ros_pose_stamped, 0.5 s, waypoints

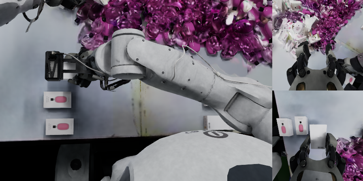R 299 217 77, 0 53 -85, 100 0 0, 51. L 480 194 231, 44 -65 -62, -82 -57 1, 53. Camera 153 197 857, 11 -21 -97, -2 -98 21
right_pose: {position: {x: 0.2993, y: 0.2172, z: 0.0772}, orientation: {x: -0.679, y: -0.680, z: -0.196, w: 0.197}}
right_gripper: {position: 0.0506}
left_pose: {position: {x: 0.4796, y: 0.1943, z: 0.2313}, orientation: {x: 0.798, y: -0.415, z: 0.384, w: 0.208}}
left_gripper: {position: 0.0534}

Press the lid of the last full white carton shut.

right_pose: {position: {x: 0.3051, y: 0.2500, z: 0.0277}, orientation: {x: -0.686, y: -0.685, z: -0.172, w: 0.174}}
right_gripper: {position: 0.0475}
left_pose: {position: {x: 0.5039, y: 0.2106, z: 0.2433}, orientation: {x: 0.807, y: -0.394, z: 0.395, w: 0.194}}
left_gripper: {position: 0.0564}
